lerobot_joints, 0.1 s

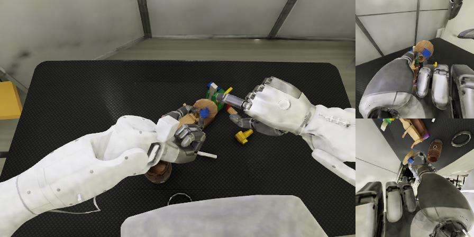R joints 80 -68 9 119 -121 -8 6, 434 -62 293, 42 52 -75, -51 -55 -67, 35, tips -42 -76 200, -39 -117 199, -18 -77 99, 1 -78 93, 19 -85 82. L joints 61 -49 19 114 94 -40 11, 455 2 218, 78 -63 -1, -46 -56 -69, 19, tips -44 84 194, -44 112 196, -21 74 101, -1 77 95, 18 83 84. Camera 176 52 786, 42 0 -91, 1 -100 0
{"right_j1.pos": 79.8, "right_j2.pos": -68.0, "right_j3.pos": 9.0, "right_j4.pos": 118.8, "right_j5.pos": -120.5, "right_j6.pos": -7.6, "right_j7.pos": 5.5, "right_grip.pos": 36, "right_thumb_x.pos": -42.2, "right_thumb_y.pos": -75.7, "right_thumb_z.pos": 199.6, "right_index_x.pos": -38.6, "right_index_y.pos": -116.7, "right_index_z.pos": 199.5, "right_middle_x.pos": -18.5, "right_middle_y.pos": -76.9, "right_middle_z.pos": 99.2, "right_ring_x.pos": 1.3, "right_ring_y.pos": -78.3, "right_ring_z.pos": 93.2, "right_little_x.pos": 19.1, "right_little_y.pos": -84.8, "right_little_z.pos": 82.0, "left_j1.pos": 61.3, "left_j2.pos": -48.7, "left_j3.pos": 18.8, "left_j4.pos": 113.8, "left_j5.pos": 94.5, "left_j6.pos": -40.2, "left_j7.pos": 10.9, "left_grip.pos": 20, "left_thumb_x.pos": -44.2, "left_thumb_y.pos": 84.0, "left_thumb_z.pos": 194.0, "left_index_x.pos": -43.9, "left_index_y.pos": 112.1, "left_index_z.pos": 195.9, "left_middle_x.pos": -21.0, "left_middle_y.pos": 74.2, "left_middle_z.pos": 101.4, "left_ring_x.pos": -1.0, "left_ring_y.pos": 76.8, "left_ring_z.pos": 94.7, "left_little_x.pos": 17.6, "left_little_y.pos": 82.9, "left_little_z.pos": 83.7}

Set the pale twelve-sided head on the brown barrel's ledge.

{"right_j1.pos": 81.9, "right_j2.pos": -62.4, "right_j3.pos": 0.7, "right_j4.pos": 115.9, "right_j5.pos": -127.5, "right_j6.pos": -12.5, "right_j7.pos": 2.2, "right_grip.pos": 36, "right_thumb_x.pos": -42.2, "right_thumb_y.pos": -75.7, "right_thumb_z.pos": 199.6, "right_index_x.pos": -38.6, "right_index_y.pos": -116.7, "right_index_z.pos": 199.5, "right_middle_x.pos": -18.5, "right_middle_y.pos": -76.9, "right_middle_z.pos": 99.2, "right_ring_x.pos": 1.3, "right_ring_y.pos": -78.3, "right_ring_z.pos": 93.2, "right_little_x.pos": 19.1, "right_little_y.pos": -84.8, "right_little_z.pos": 82.0, "left_j1.pos": 61.3, "left_j2.pos": -48.7, "left_j3.pos": 18.8, "left_j4.pos": 113.8, "left_j5.pos": 94.5, "left_j6.pos": -40.2, "left_j7.pos": 10.9, "left_grip.pos": 0, "left_thumb_x.pos": -44.5, "left_thumb_y.pos": 83.6, "left_thumb_z.pos": 194.3, "left_index_x.pos": -43.9, "left_index_y.pos": 112.1, "left_index_z.pos": 195.9, "left_middle_x.pos": -21.0, "left_middle_y.pos": 74.2, "left_middle_z.pos": 101.4, "left_ring_x.pos": -1.0, "left_ring_y.pos": 76.8, "left_ring_z.pos": 94.7, "left_little_x.pos": 17.5, "left_little_y.pos": 83.1, "left_little_z.pos": 83.5}
